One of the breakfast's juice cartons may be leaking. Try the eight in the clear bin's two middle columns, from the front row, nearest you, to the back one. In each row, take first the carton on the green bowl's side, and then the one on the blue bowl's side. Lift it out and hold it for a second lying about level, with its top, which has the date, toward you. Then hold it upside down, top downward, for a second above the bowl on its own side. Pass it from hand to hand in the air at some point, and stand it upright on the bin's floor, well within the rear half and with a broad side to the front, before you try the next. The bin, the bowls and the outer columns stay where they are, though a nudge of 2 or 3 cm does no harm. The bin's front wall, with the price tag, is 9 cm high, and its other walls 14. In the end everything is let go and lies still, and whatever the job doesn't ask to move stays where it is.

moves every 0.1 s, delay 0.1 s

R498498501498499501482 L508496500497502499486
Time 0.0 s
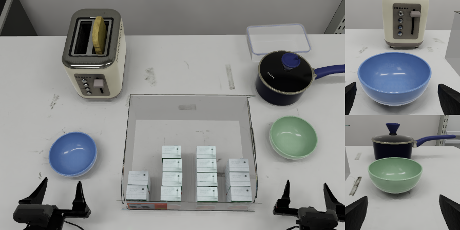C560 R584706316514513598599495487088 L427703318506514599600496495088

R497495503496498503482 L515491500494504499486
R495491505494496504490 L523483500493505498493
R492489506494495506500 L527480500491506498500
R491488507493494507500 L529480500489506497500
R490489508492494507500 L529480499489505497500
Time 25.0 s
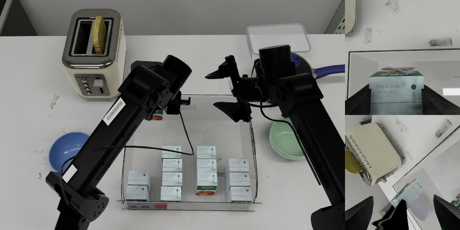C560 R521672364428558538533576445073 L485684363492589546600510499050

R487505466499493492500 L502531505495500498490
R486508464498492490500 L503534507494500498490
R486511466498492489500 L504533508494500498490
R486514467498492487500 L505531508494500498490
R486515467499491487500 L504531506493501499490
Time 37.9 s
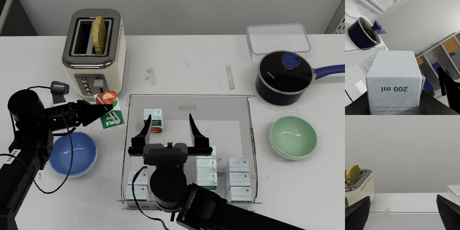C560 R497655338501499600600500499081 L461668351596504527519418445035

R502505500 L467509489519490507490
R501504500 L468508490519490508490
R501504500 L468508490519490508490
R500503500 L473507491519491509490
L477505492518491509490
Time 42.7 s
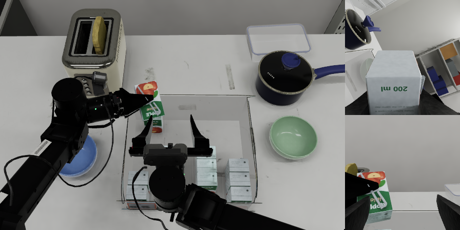C560 R497656338503500600600499497081 L489662354597506524515409461035

L518497501478508496490
L516498498479508496490
L514498495479508496490
L512498494478508496490
L509497494479508496490
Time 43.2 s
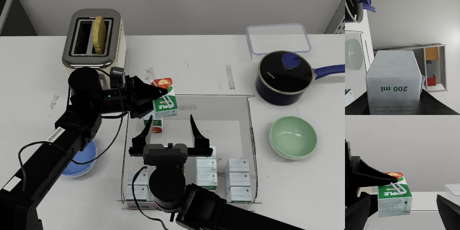C560 R497656338503500600600499497081 L496661355599505512506400494035

L507497494479508496490
L506498494479508497490
L506497494480508498490
L506497494483507498490
L506498493485506498490
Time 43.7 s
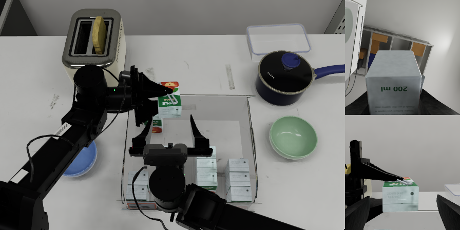C560 R497656338503500600600499497081 L499660353600502502501404527035

L504499496491504499490
L502500498497503500490
hold
hold
hold
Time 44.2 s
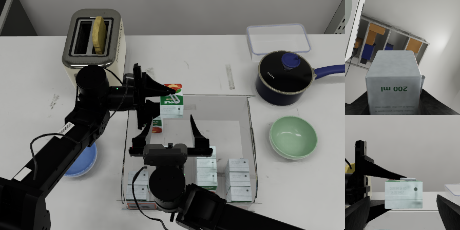C560 R497656338503500600600499497081 L501660352600500498501407537035

hold
hold
hold
hold
hold
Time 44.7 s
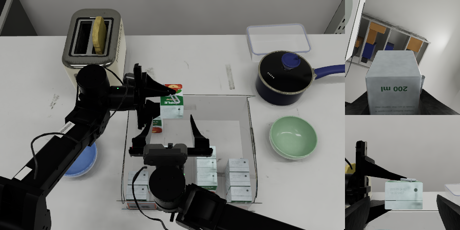C560 R497656338503500600600499497081 L501660351600500497502407537035

R500501508499500501500
R500502515
R500502517499499501482
R499500515499499501482
R498499509500499501465
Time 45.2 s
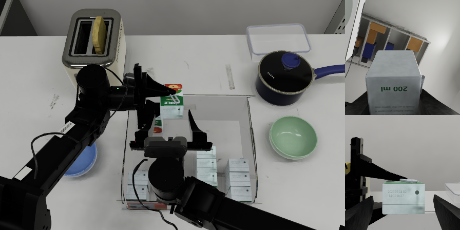C560 R497657342503501600600499497069 L501660351600500497502407537035

R499499503500499501474
R499498501500499501487
R499498501500499501489
R499498500501499501489
R499498500501499501489
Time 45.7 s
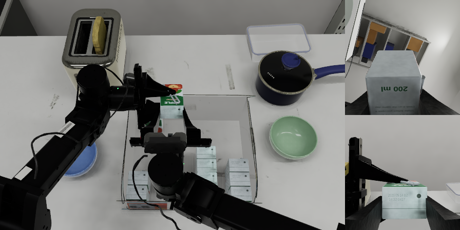C560 R497657344503502600600499497050 L501660351600501497502407537035

R499498500 L500500500500500500540
R499498500 L500500500499500500540
R500497500 L497502500499500500528
R501496500 L495502500498500500508
R509500504497501501490 L487502500
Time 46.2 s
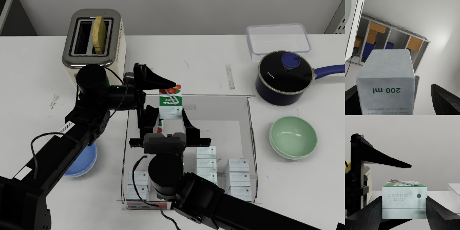C560 R496658344501502600600498499050 L501659351600500496501407536073

R516503508493501501490 L480502500
R525509512489502499490 L471502501
R528514512486502499490 L467502500
R530519512484502498490 L473503504499498501500
R530521512482501498490 L481504507499495502500
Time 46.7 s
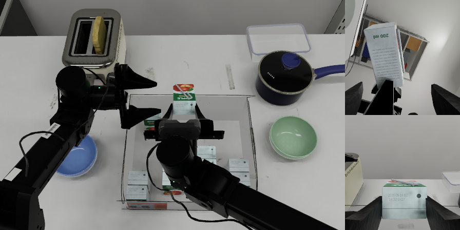C560 R506662349503518598600496497050 L489660352600500497501407536074

R530521511481502499490 L493508512498493504500
R530520510481502499490 L500510518498491505500
R529519509480502499490 L509513522498490506500
R528520509480502498490 L514516524497489506500
R524518507480502498490 L518517523497489508500
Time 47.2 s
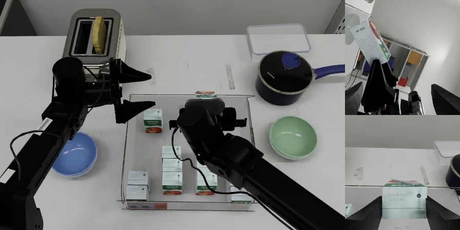C560 R520672356506547588600493497050 L488662359599506509502407537074

R520516506480501499490 L518516524497489509500
R516512504481501499490 L516515521497489510500
R515510504482501499490 L514515518497489510500
R512508503484501499490 L512513515497489511500
R510507502484501499490 L510513513497489512500
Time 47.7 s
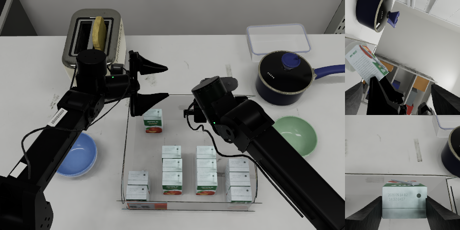C560 R527677360507572569600492498050 L496666368595520525508409541074

R509506502485502499490 L507513510497489512500
R508506501486502500490 L505513509497490513500
R508506500487501499490 L504511508497490513500
R508505499487501499490 L503511506497491513500
R508505499489501499490 L503512506496492512500
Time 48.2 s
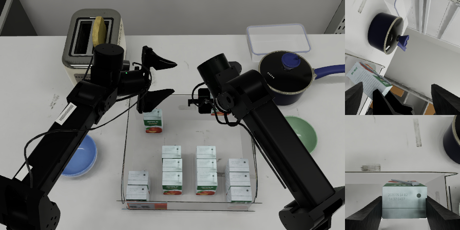C560 R530679362507585552600493498050 L500667372585536538518412544074

R508507499490501498490 L502513506496492511500
R506505498494500498490 L502512505497493510500
R505504496496500498490 L502511505497494509500
R503501497 L500509504498496506500
R502500498 L498510502498498504500
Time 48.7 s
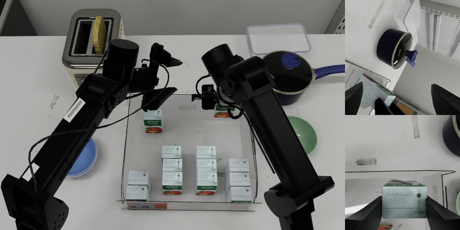C560 R532680363507590544600494497050 L502669375576548544525416548074

R502502498 L499508501498499502500
R502502498 L499507501
R502501499 L499507501
L498507501
L499505500
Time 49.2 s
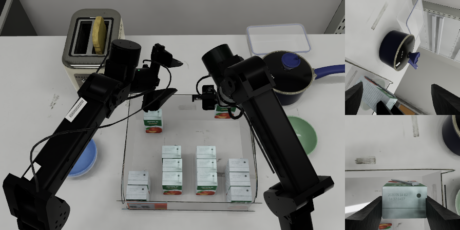C560 R532681363508590543600493497050 L502670375575550544526417549074

L500503500
L499503500
L499502500
hold
hold
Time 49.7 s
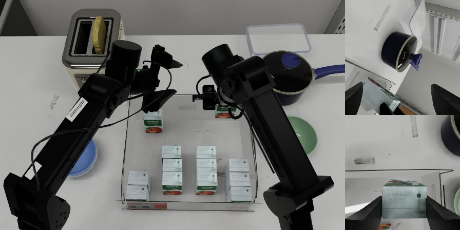C560 R533681363508590543600493496050 L502671375574551544526418550074

hold
R500508499499499499490 L501502495500501502500
R500515499 L501504491500502505500
R498523502498499500490 L502506486500503507500
R498527505498500502490 L502505482500504508500
R498532506497500502490 L502506478500505509500
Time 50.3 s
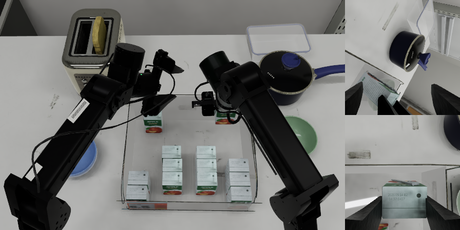C560 R533689362510591539599490498050 L503673371572556542533420550074

R498532507497500503490 L502509476500505510500
R499526508498500502490 L503511475500506511500
R499522507498499502490 L503511474500506512500
R498518506 L503511473500506512500
R498516504498499502490 L503512471500507512500
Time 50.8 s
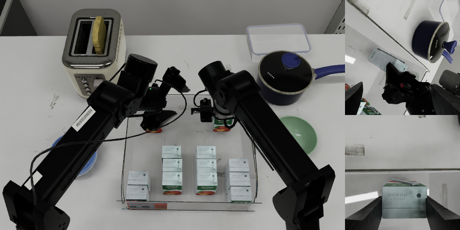C560 R533703365510593534599490498050 L505679360565568534551428547074

R499510503 L503512471500507513500
R499506502 L503512471500507513500
R498503501499500501514 L504512471500507513500
R498502500499500501510 L504513472500507513500
R499497499499500501506 L504513472500507513500
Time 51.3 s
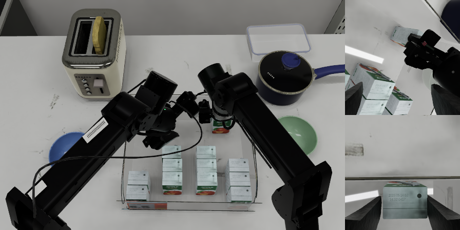C560 R533706366509594534600491498057 L508685346554580526569440540074

R500494498 L504513472501507513500
R500484497 L505512474501508514500
R500477495497500501500 L507511475501508514500
R505475486496499504510 L507512477502507514500
R509477478494498507510 L507512478502507514500
